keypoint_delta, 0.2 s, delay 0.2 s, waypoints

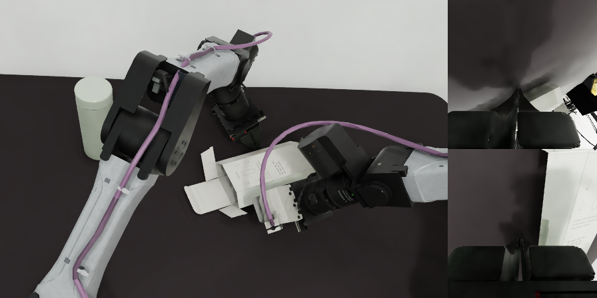R 241 668 386, -42 89 18, -38 -35 85, 0. L 182 675 529, 49 87 2, 80 -46 39, 0. Camera 687, 13 79 60, 99 -17 0

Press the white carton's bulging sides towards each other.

R494488514493498503493497503 L500485486496502505496502506
